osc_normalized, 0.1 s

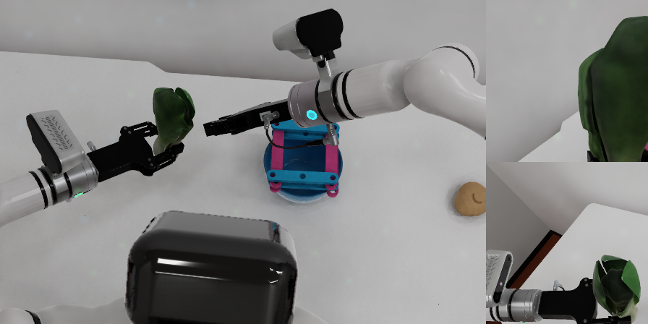R 368 39 328, 12 76 -64, 66 -54 -52, 27. L 407 134 206, 62 -72 -31, -76 -66 0, 41. Camera -74 -33 1055, 47 4 -88, 9 -100 0

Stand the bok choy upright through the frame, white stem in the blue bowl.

[-0.004, 0.014, 0.013, 0.009, -0.004, -0.002, 0.15, 0.000, 0.000, 0.000, 0.000, 0.000, 0.000, 0.28]
